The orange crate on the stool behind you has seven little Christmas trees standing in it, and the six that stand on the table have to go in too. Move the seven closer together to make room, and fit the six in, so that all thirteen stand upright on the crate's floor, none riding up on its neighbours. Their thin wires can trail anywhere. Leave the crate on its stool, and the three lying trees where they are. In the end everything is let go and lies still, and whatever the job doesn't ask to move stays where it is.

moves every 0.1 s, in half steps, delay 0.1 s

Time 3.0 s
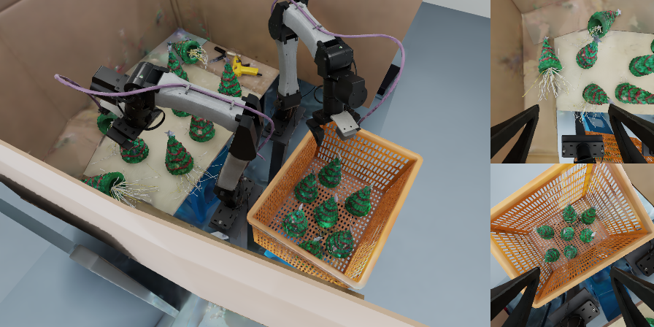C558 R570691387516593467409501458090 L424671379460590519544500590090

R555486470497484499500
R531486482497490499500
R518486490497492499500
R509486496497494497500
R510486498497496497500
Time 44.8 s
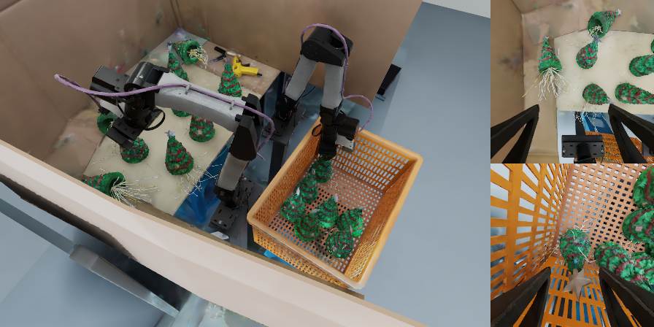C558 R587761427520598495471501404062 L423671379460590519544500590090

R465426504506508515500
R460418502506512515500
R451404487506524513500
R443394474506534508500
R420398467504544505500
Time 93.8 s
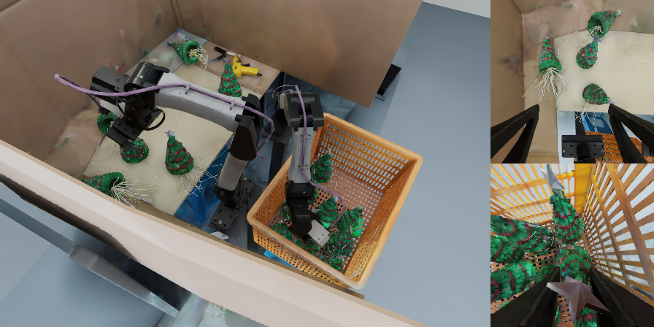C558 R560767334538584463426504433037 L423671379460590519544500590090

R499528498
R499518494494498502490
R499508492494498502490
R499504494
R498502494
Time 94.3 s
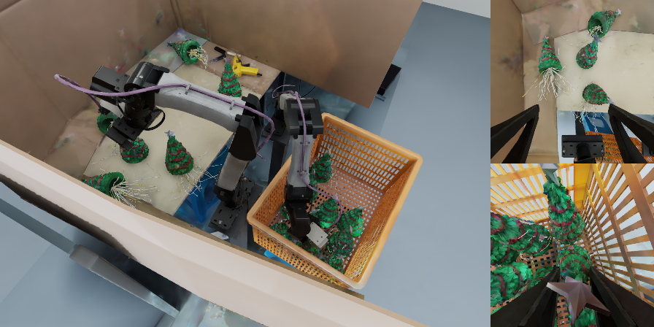C558 R560770333538584462426504433037 L423671379460590519544500590090

R497502497
R497502499
R497504499
R497504499
R498504501
R499504503
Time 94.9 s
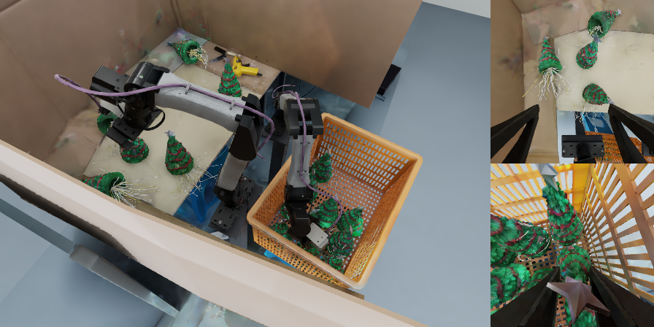C558 R560770332538584461427502432037 L423671379460590519544500590090

R497504503
R497504503
R497504503
R500504504
R498504505
R498504505
R497504503
R500502504
R500502504
R500502504
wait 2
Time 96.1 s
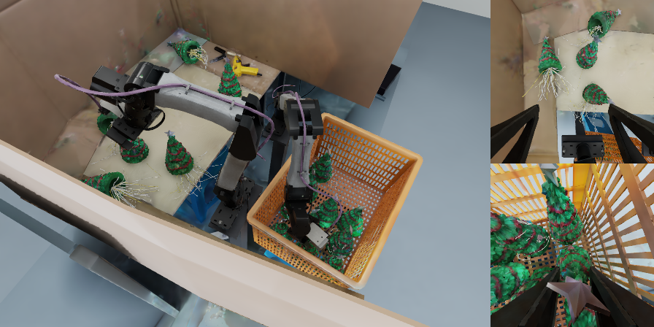C558 R560771333538584461427502432037 L423671379460590519544500590090

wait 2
R499498498499500498526
R499498498499500498526
R502498499499500498523
R502502504
R501502506
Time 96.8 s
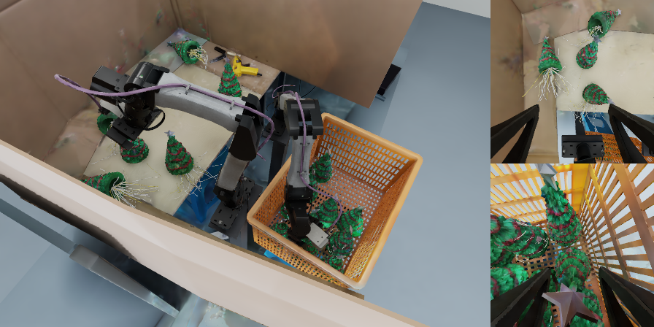C558 R560770332538583460427500432062 L423671379460590519544500590090

R501502506
R501486513506500499500
R501468517511500500500
R500440520511500500500
R497412514506502499500
R492386512502504499500
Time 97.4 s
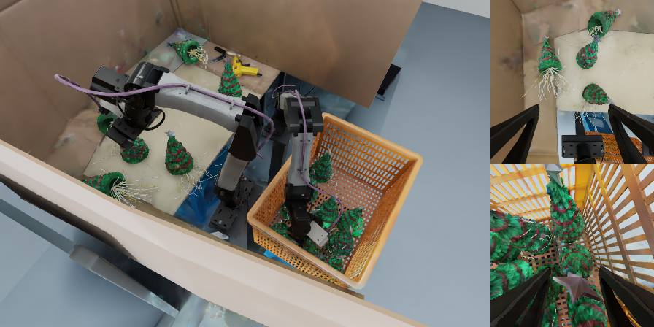C558 R560766334538585463427503432062 L423671379460590519544500590090

R488380518502508499500
R475386537504516498500
R462392553504524498500
R440400578504534500500
R426404591504542500500
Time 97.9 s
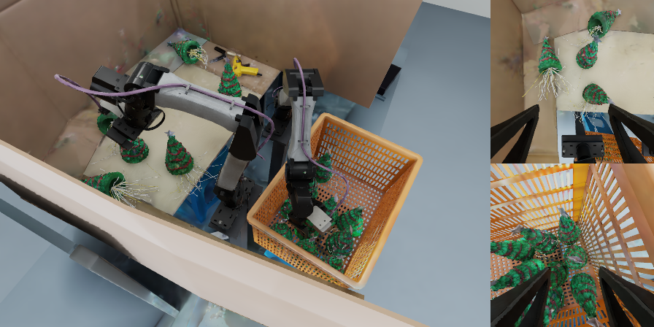C558 R556742340536583458422503438062 L423671379460590519544500590090

R413414605505548502500
R405424613503552503500
R404440625506554504500
R402452632508556503500
R404460635510558502500
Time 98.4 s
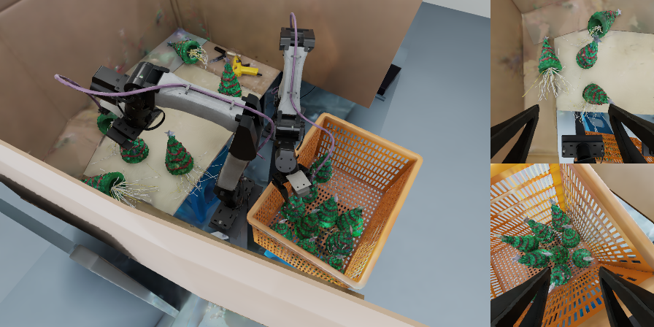C558 R539726363522582448406503465062 L423671379460590519544500590090

R405468639512560502500
R410472644513562501500
R411476647515566500500
R416478649514570498500
R421478650514572498500
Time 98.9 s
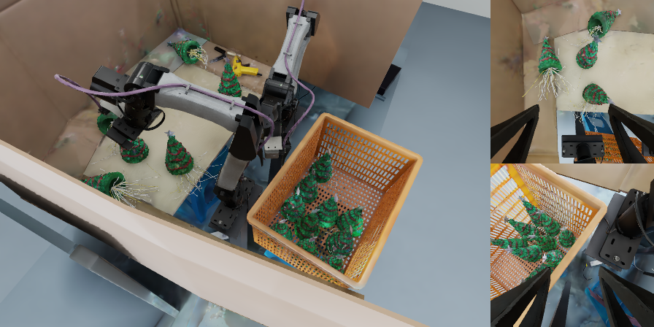C558 R519715388499581442400503506062 L423671379460590519544500590090

R427478649514576496500
R432476645513578494500
R440472637513578494500
R442462628509578496500
R448452621506576499500
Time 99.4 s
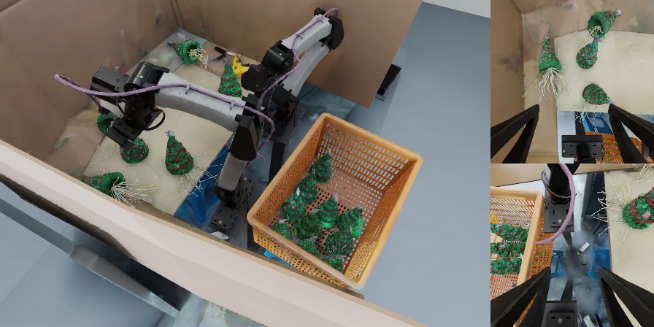C558 R503708414470582451417503556062 L423671379460590519544500590090

R451448619503578501500
R463450621503576503500
R469454620503576503500
R474454620504576505500
R476452621502576506500
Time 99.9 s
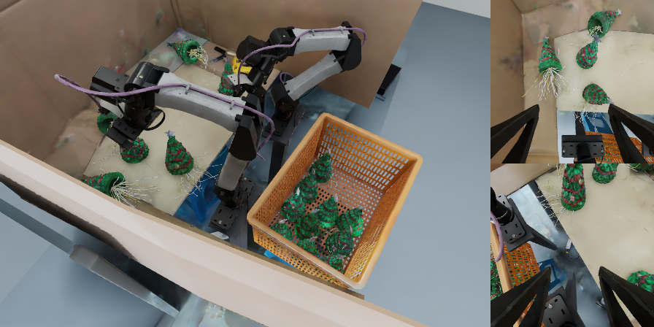C558 R493699438448581474459503591062 L423671379460590519544500590090

R478448625503576507500
R477446628503578507500
R475446635505574507500
R473446645505574507500
R470450648508566508500
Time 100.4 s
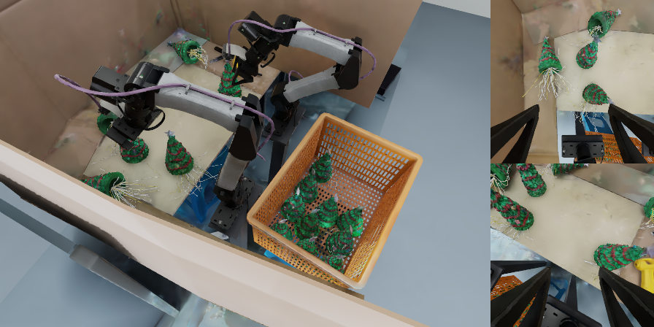C558 R488691464441580505513503599062 L423671379460590519544500590090

R463452642509556511500
R464464622512542512500
R464470609512534512500
R472478582510524509500
R478480566509518507500
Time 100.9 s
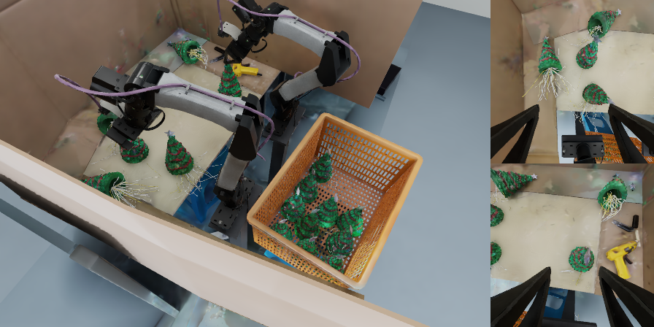C558 R483690486445581521540504591062 L423671379460590519544500590090

R486476543511512506500
R493472529511508506500
R494470522511506506500
R495472519511506506500
R497474519511506504500
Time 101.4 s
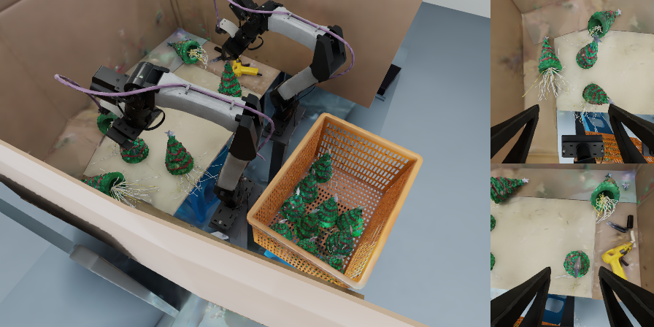C558 R481691489445581522543504590062 L423671379460590519544500590090

R497476519509506505500
R497478514509504505500
R498486510506504504500
R500494504
R501496502
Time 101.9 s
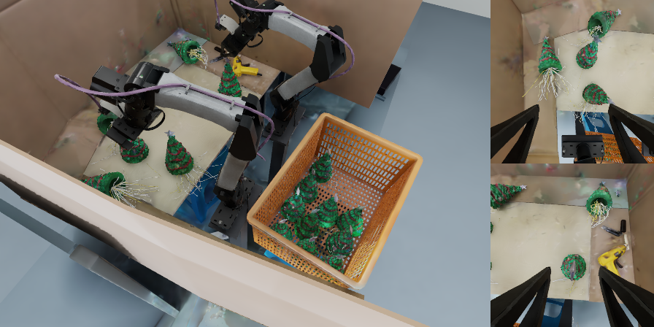C558 R481688492445579527545501589062 L423671379460590519544500590090

hold
hold
hold
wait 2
R494518502502498504500
R491536508505498507500
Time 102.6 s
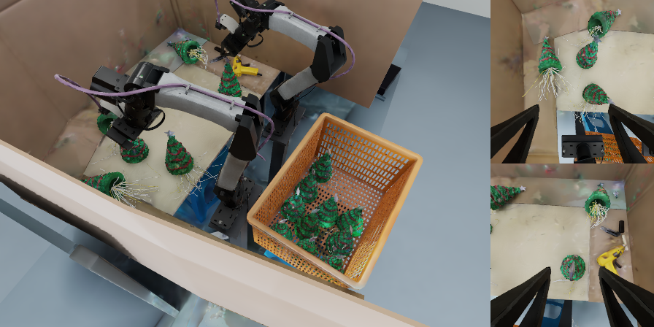C558 R480688492444578528545501589062 L423671379460590519544500590090

R492572508504498505500
R495600504
R498598501
R497584499500498500500
R499558498498498501500
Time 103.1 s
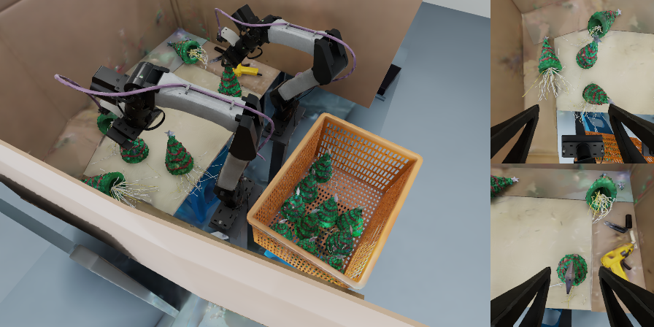C558 R481704492444578528546501589062 L423671379460590519544500590090

R503544497497498499500
R502532495497498497490
R503526492497498497490
R503524492497498497494
R505524491496498495500
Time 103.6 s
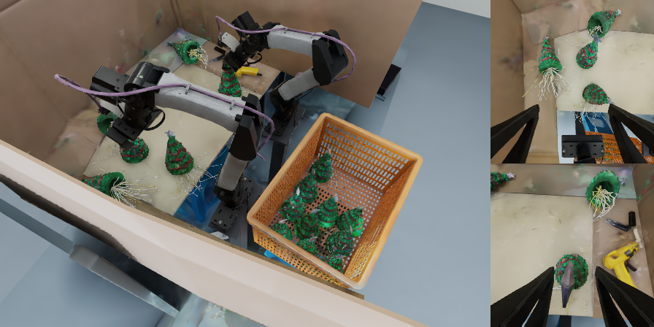C558 R480706493443577529546500589052 L423671379460590519544500590090

R507526491496498495500
R507524491496498495500
R508520492496498495460
R503510497497498497460
R503506497497498499467
